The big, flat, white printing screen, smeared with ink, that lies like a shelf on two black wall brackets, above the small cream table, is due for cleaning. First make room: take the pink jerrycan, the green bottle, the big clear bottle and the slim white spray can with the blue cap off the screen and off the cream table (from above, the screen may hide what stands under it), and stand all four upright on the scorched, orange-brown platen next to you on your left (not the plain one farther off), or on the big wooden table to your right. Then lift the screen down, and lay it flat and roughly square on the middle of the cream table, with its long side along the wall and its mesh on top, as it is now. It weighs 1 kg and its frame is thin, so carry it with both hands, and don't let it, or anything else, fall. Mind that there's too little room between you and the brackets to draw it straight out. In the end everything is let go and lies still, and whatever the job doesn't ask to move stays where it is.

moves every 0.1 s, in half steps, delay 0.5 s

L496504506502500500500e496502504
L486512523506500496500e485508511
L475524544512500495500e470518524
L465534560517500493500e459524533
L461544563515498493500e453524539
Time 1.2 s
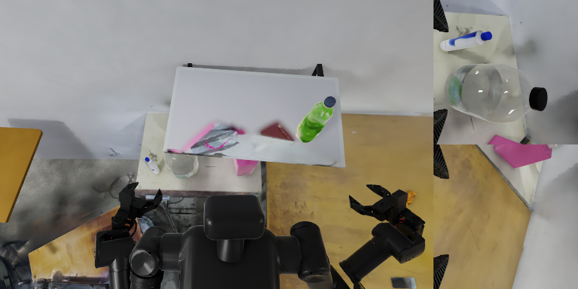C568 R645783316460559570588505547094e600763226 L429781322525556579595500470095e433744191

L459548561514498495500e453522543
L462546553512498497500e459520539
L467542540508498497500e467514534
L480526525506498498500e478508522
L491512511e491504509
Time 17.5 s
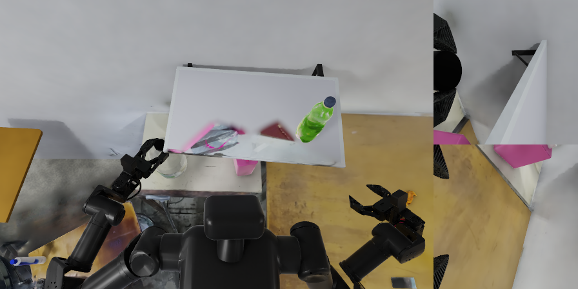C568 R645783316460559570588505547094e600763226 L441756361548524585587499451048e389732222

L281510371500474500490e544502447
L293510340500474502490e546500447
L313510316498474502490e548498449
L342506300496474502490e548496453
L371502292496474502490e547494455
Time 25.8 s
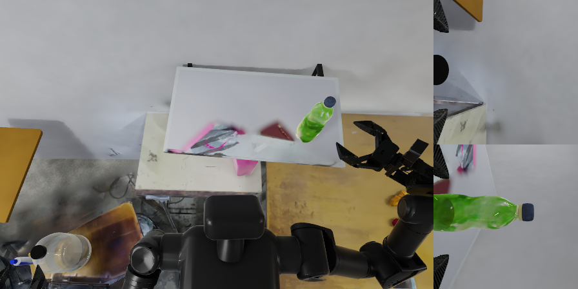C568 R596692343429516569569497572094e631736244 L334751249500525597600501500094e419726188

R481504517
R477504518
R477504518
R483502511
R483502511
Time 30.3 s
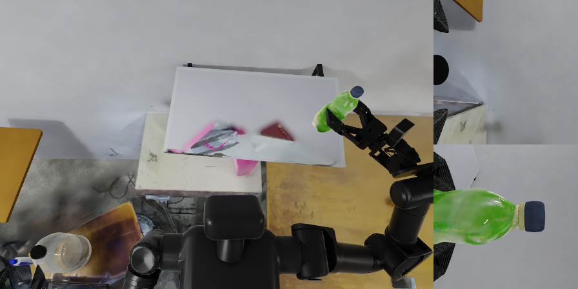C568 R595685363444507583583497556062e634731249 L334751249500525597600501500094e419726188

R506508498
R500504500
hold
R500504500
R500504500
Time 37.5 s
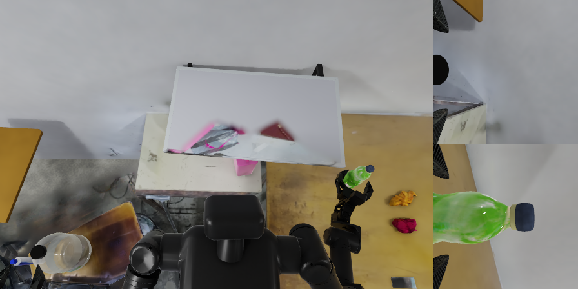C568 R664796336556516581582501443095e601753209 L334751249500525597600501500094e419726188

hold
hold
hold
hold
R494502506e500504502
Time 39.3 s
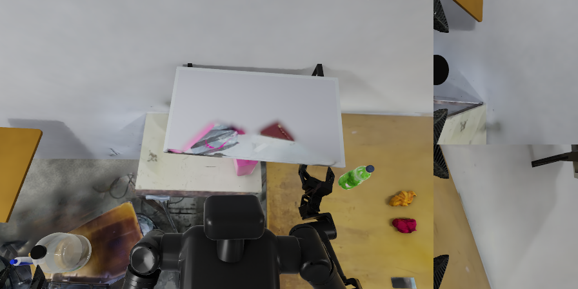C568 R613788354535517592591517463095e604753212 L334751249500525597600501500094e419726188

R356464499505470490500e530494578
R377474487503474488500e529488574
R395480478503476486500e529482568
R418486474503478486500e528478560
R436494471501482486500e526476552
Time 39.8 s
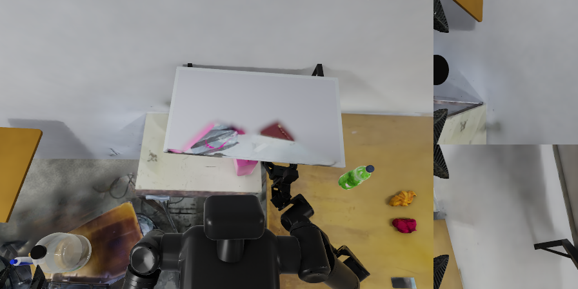C568 R567779366507514599597521490095e611758232 L334751249500525597600501500094e419726188

R454498473501486484500e523476544
R468498476503488486500e519478536
R479500480503490488500e516480525
R489502485501494490500e513484519
R495500492500496494500e509490513
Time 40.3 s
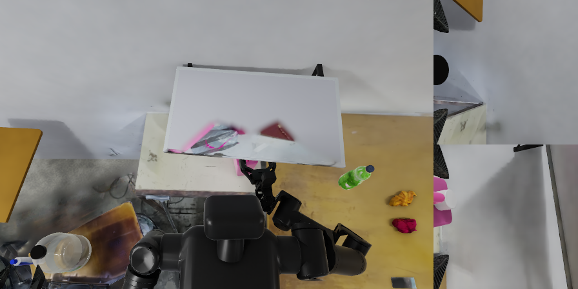C568 R540776361488513598599511510095e617755248 L334751249500525597600501500094e419726188

Re504494504
hold
hold
hold
hold
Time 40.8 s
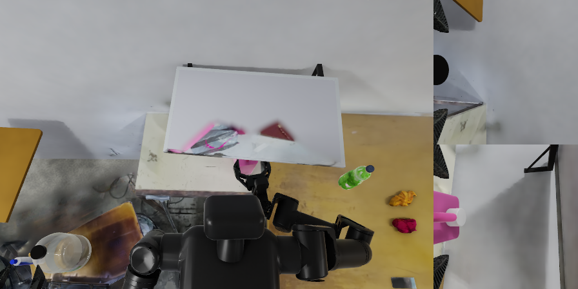C568 R533776355482514597598501518095e621751256 L334751249500525597600501500094e419726188

R499508510500500500485
R499516518500500500485
R498520524500502500487
R499518520500502500494
R497516520500500500484
R498518522500500500485
R498520524500502500488
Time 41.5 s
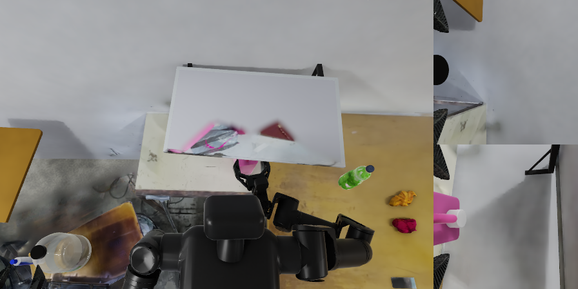C568 R533777356481514597598500519089e621750256 L334751249500525597600501500094e419726188

R499518520500502500495
R497516520500500502484
R496518522500500502485
R498518522500502500488
R499516520500502500495
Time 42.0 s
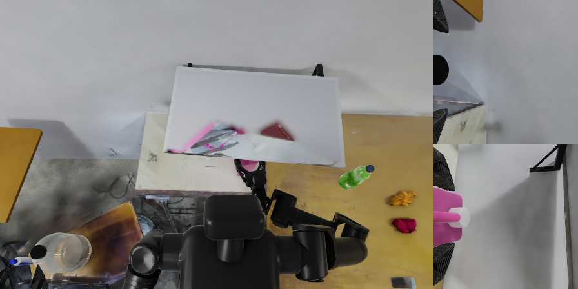C568 R532782361482514597598500518068e618753258 L334751249500525597600501500094e419726188

R499510514
R500504506500500500460
R498500502500500500460
R500500502500500500460
R500500502500500500476
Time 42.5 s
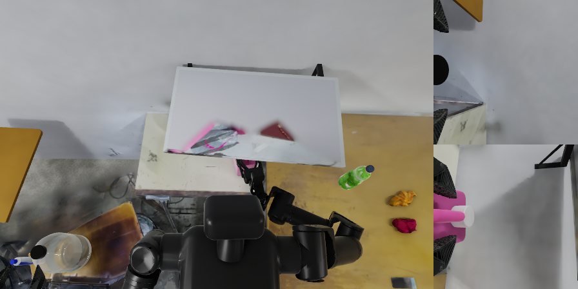C568 R532786366482514597598500518052e615756259 L334751249500525597600501500094e419726188

R500500502500500500485
R500500502500500500485
R500500500500500500485
R500460500
R500420500
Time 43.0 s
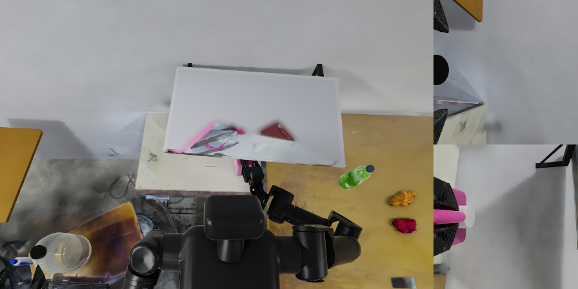C568 R531787367482514597598500518015e614757260 L334751249500525597600501500094e419726188

R500428504
R500462506506500502490
R502494500
R502494500
R502494500
R502494500
R500494500
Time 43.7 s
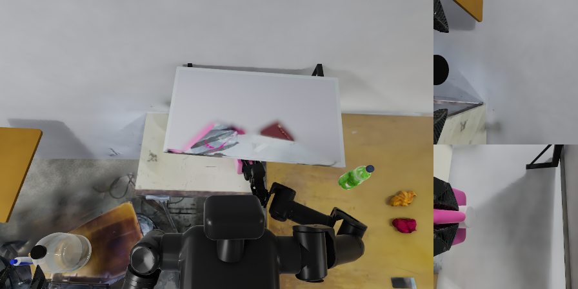C568 R531778367482515597598500518015e617754262 L334751249500525597600501500094e419726188

R500494500
R500496500
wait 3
R502498502e500502498
R506498504500500502490e499504492
R512498507500500506490e497506482
R521500512499502508490e494510471
R533502514499504510490e493512461
R547504516499506512490e493512453
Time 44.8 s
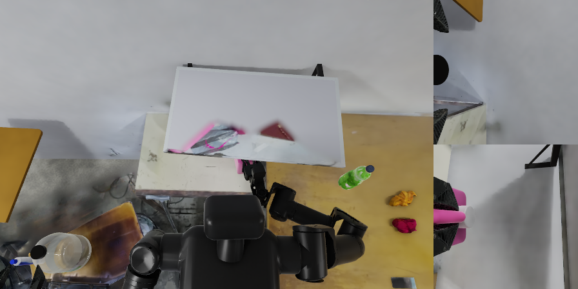C568 R532777367482514597598500518015e617754261 L334751249500525597600501500094e419726188

R561506515497508512490e492510445
R577512512497510510490e493508437
R592514507497510508490e493502431
R604518500498510506490e494498425
R617520493498512502490e494492423
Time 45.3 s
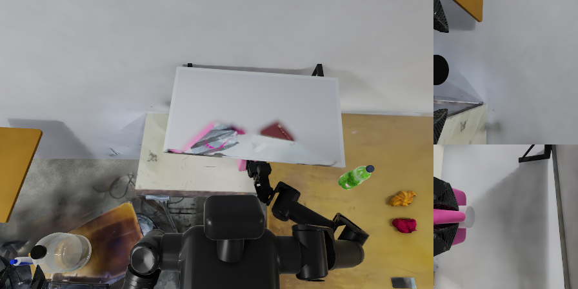C568 R537776370482512598598506517015e616755255 L334751249500525597600501500094e419726188

R628524483498512500490e496486421
R630522474498512498490e496480423
R633520466496512494490e496474425
R627516459496510494490e497470430
R620512457497508492490e497468436
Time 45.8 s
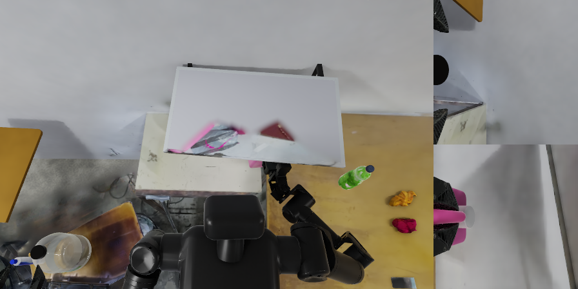C568 R558776373488511599599513511015e615756239 L334751249500525597600501500094e419726188

R608510454495506490490e496468442
R595506457495506490490e498468450
R577504462497506492490e499472462
R554504470496504494490e498478472
R534504480e497488482
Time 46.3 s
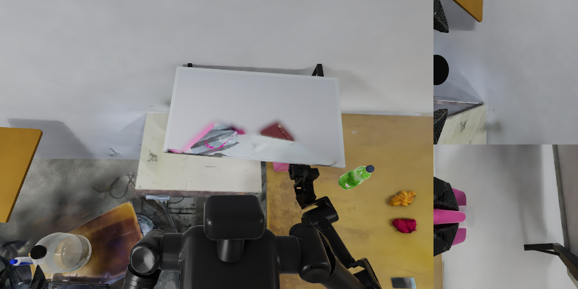C568 R589778366496511599600508503015e614750222 L334751249500525597600501500094e419726188

R515504491e499494492
R504504496
hold
hold
hold
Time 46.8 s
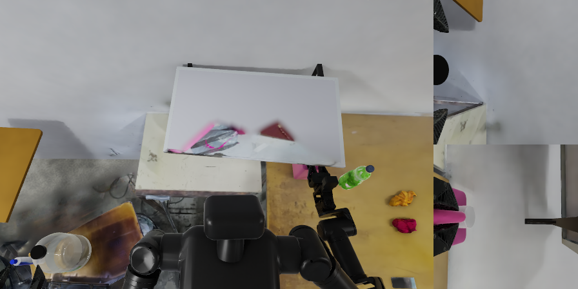C568 R608778358500514599600500500015e614744212 L334751249500525597600501500094e419726188

R502506498
R500508498
R500510500
R500508502
R500504502
R500504500
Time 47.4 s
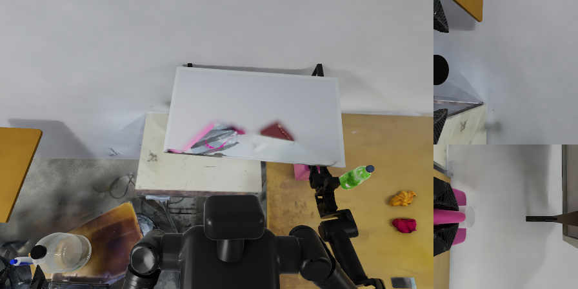C568 R609779357501514599600500499015e614743211 L334751249500525597600501500094e419726188

R500506500
R500508502
R500506502
R500504502
R500506500
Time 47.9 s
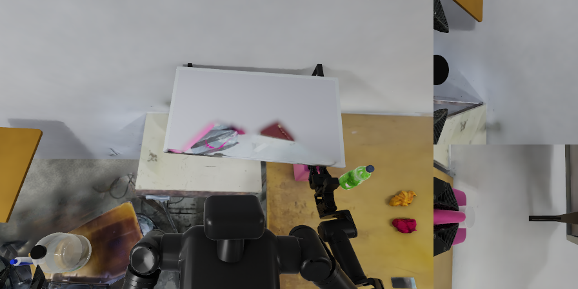C568 R609781357501515599600500499015e614744211 L334751249500525597600501500094e419726188

R500506500
R500506502
R500506502
R498506502
R500508500
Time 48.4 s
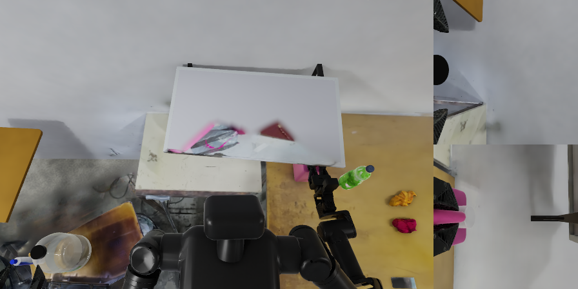C568 R609783357501515599600500499015e613744211 L334751249500525597600501500094e419726188

R500510500
R500514498
R500518498
R500500500500500500490
hold
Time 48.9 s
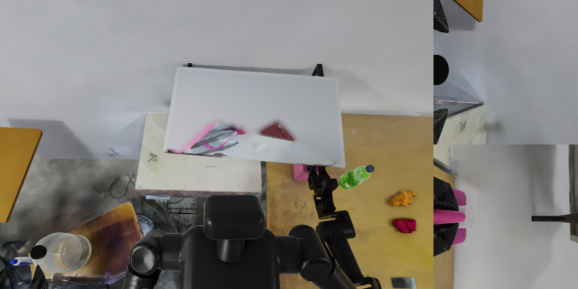C568 R609784357501514599600500499015e613745212 L334751249500525597600501500094e419726188

hold
hold
R500502500500500500530
R500502500500500500530
R500504500500500500526
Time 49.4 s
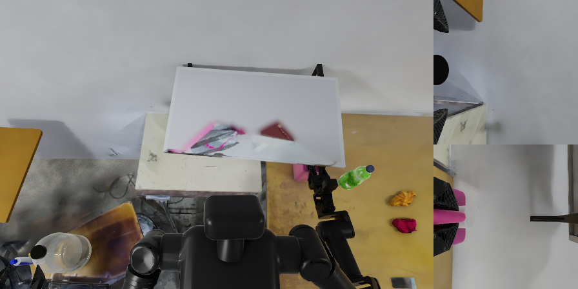C568 R609784357500513599600500500015e612746212 L334751249500525597600501500094e419726188

R500504500500500500511
R500506500
R500504500
hold
hold
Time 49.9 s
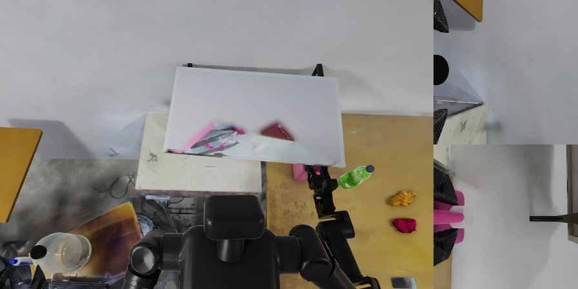C568 R609783357500512599600500500037e612746212 L334751249500525597600501500094e419726188

R501480490500500500517
R499458482500500500517
R500448478498500500530
R500448478498500500522
R500448478500500498531
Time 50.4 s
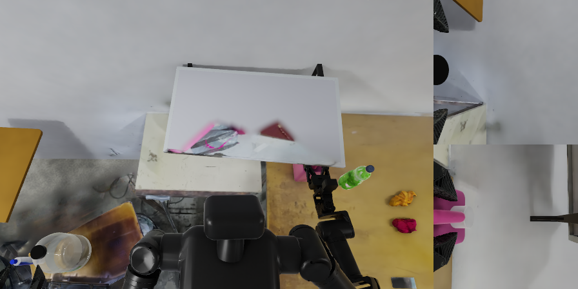C568 R609784357500513599600500500044e612746212 L334751249500525597600501500094e419726188

R500450478500500498522
R499472486498500500515
R500494494498500500506
hold
hold
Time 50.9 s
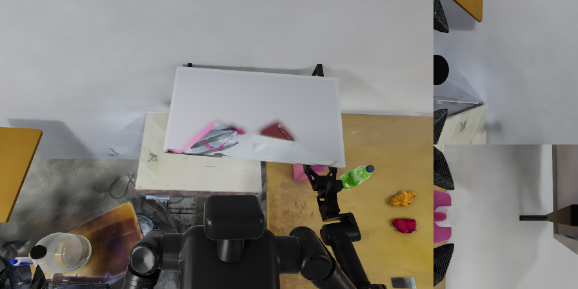C568 R609772353501512599600500499076e614739207 L334751249500525597600501500094e419726188

hold
R502502496498500502500e498498498
R511508491495502508500e495496492
R521514484493504518500e489494485
R530520474490506525500e486490477
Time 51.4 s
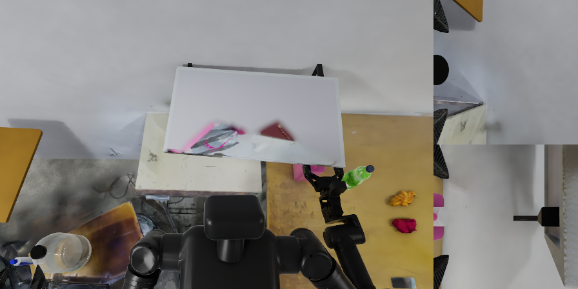C568 R609767351501513599600500499095e614735204 L334751249500525597600501500094e419726188

R537520465488510531500e480486470
R535518456487510535500e476482466
R532508452491508539500e473480464
R530502448493508542500e471476462
R526490448495508542500e469474462
R520480449497508540500e469472464
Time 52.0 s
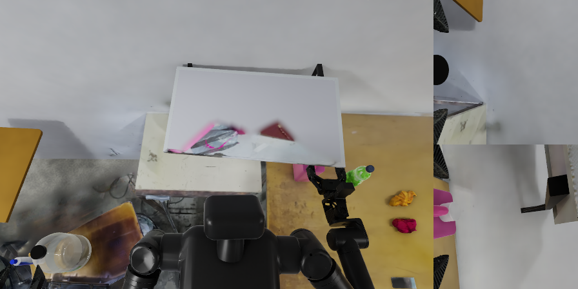C568 R614771347501519598599516496095e612733200 L334751249500525597600501500094e419726188

R516468453501508538500e468470466
R511462457505506534500e470470470
R511460463506504531500e474472474
R508462469504504524500e478476478
R506466478505504516500e481482485
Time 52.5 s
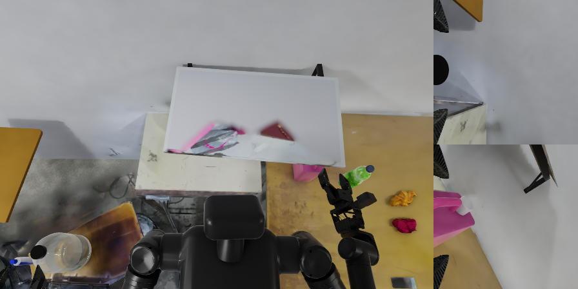C568 R620771335498526596585552487095e605728192 L334751249500525597600501500094e419726188

R503480486503502510500e489488491
R500494494e496496496
hold
hold
hold
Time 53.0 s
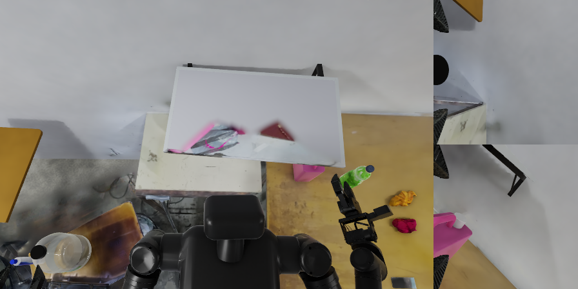C568 R623762326496521598566574487095e599722185 L334751249500525597600501500094e419726188

hold
R500500498500500502500e498500500
R500502494499500510500e498500500
R505500490498502522500e498498500
R507494486498502530500e498498498
R505484484499500534500e498498498
R503470484501500538500e498498498
R501452484505498540500e498498498
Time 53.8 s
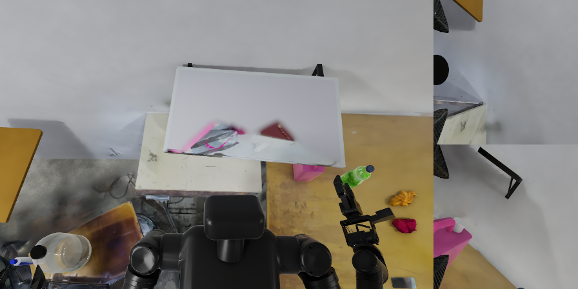C568 R623760325495520598562578487095e598721184 L334751249500525597600501500094e419726188

R499438484511496541500e498500498
R501428484513496537500e498500498
R501422484516496533500e496500498
R503424484514496527500e496500498
R503440486513496519500e498500498
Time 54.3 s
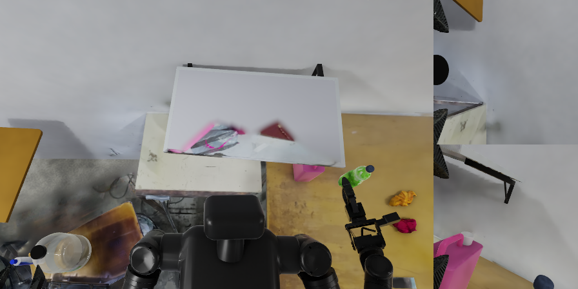C568 R622755321488517598534593488095e597720184 L334751249500525597600501500094e419726188

R505462492509498511500e498500500
R502484496e498500500
R500496500
hold
hold
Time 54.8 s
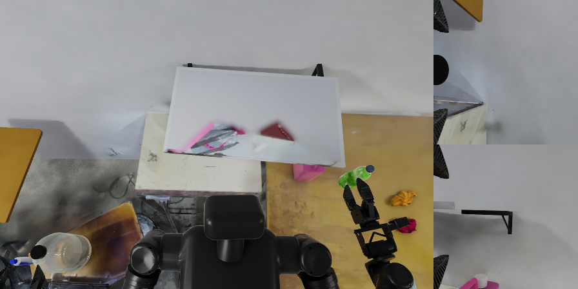C568 R621737317480500598503600501095e597720183 L334751249500525597600501500094e419726188

hold
L500496506502500498500e498500502
L498488528508500497500e498502502
L496476558514498495500e498502502
L502470586521498490500e498504504
L508464605527498484500e498506504
L517462622530498476500e496508506
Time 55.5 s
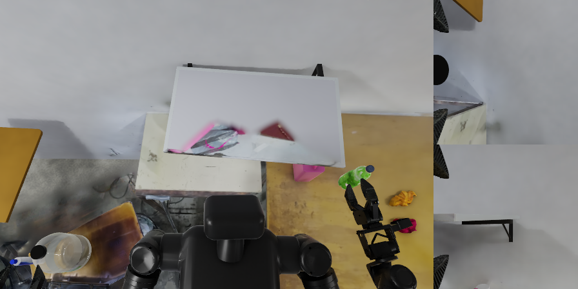C568 R621734316480497598500600503095e597720183 L334750249500525597600501500094e419726188

L530464635530500468500e496510506
L545468644531502460500e493510508
L563478649526504450500e495510508
L585490651520508441500e496510506
L611498647515512437500e496510506
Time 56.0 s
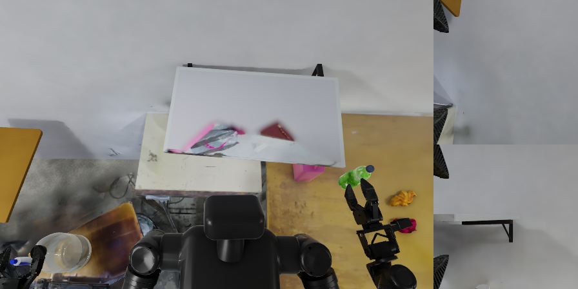C568 R621734316480496598500600504095e597720183 L333743264497509600600493503094e419727188

L638510641507518434500e498512506
L665514631499524432500e497512508
L690514614493530433500e498510506
L712508592488536439500e498510506
L720502568484540445500e498510506
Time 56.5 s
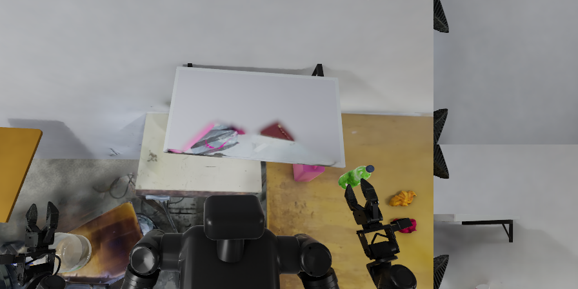C568 R621734316480496598500600504095e597720183 L346736304493484599585447497094e418729189

L719490544484542451500e498508506
L707480519485542459500e498508506
L684474502486538467500e500506504
L651472491490532475500e500504504
L613476486493526481500e498504502
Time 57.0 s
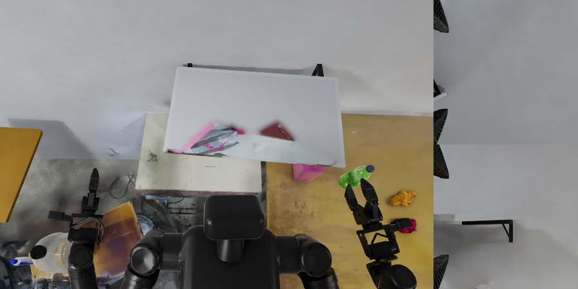C568 R621734316480496598500600504095e597720183 L391739332508491599537408489094e418731190

L565484489495516490500e500502502
L526494496498506498500e500502500
L506496500
hold
hold
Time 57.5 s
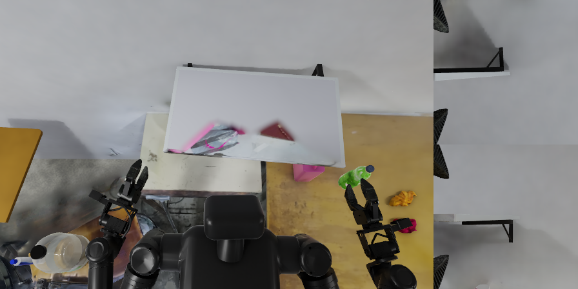C568 R621734316480496598500600504095e597720183 L437735335537497593503400496094e417733191

hold
R499500512500500500460 L505498512502500500460
R496500524498500500460 L510496523502500500460
R492500527498500500461 L516496525500502498462
R492500527500500498475 L516496525500502500478
R492500527500500498491 L514498527500500500492
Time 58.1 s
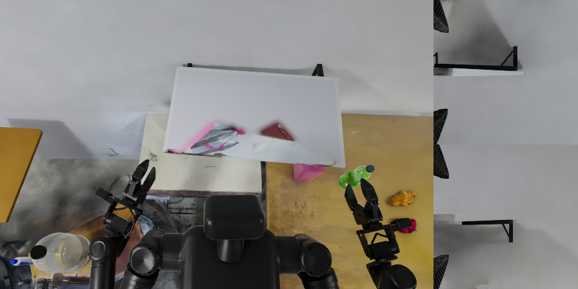C568 R621734316480496598500600504095e597720184 L442734334542498591500400497094e417733192

R492500529 L514496527
R492500529 L516496525
R492500525 L514496523
R492500525500500500495 L514498523502502500495
R492500527500500500495 L514498525502502500495
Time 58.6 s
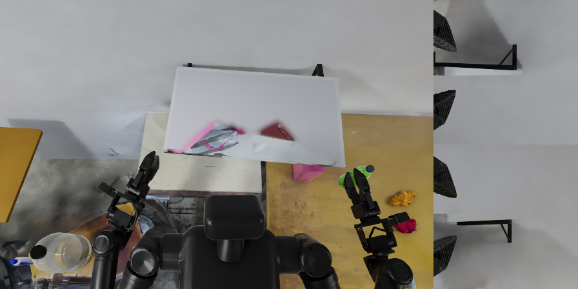C568 R621733322481497598500600503053e599721185 L444733340541497591500400497053e413737196

R492500529e521502516 L512500527
R492500529e523500516 L512498527
R492500527 L512498525e494526532
R492500525 L512498523e498526530
R494500522 L510498523
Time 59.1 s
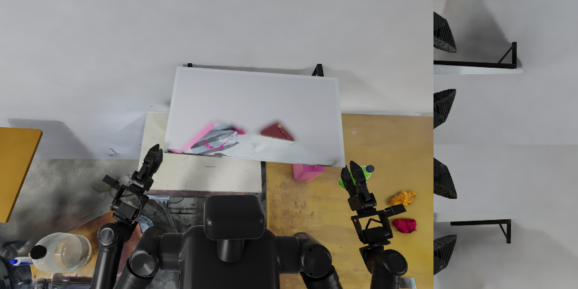C568 R619733329481497598500600503050e603724188 L447733346542497591500400496049e409742203

R495500516 L509500517
R495500516500500500495 L507500515500500500494
R495502518498500500495 L507500515500500500494
R495502516 L509500515
R497500514 L507502515
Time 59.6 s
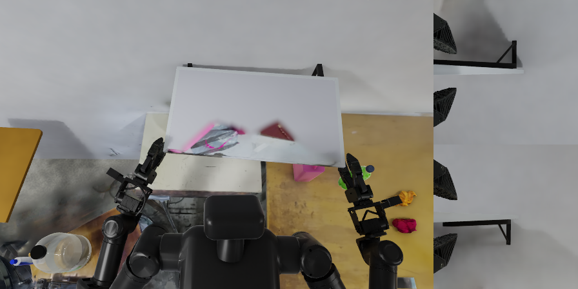C568 R618733336481497598500600503047e607725192 L450732353542496591500400496047e407747210

R497500514 L505502512
R497500512 L505500510
R497500510 L505500510
R497500510 L505502508
R497500510 L503502508
